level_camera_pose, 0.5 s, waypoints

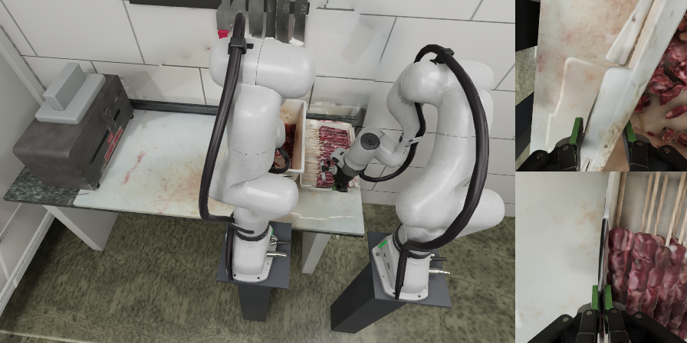R 348 1139 731, -14 99 7, -4 -8 100, 8. L 52 1037 742, 9 99 -14, -21 16 97, 46. Camera 1189, 0 81 58, 100 -1 0
R587785433486599507496492600008 L513759435509599486479516597046

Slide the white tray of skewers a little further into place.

R586785433486599507496492600022 L513759435509599486479516596064
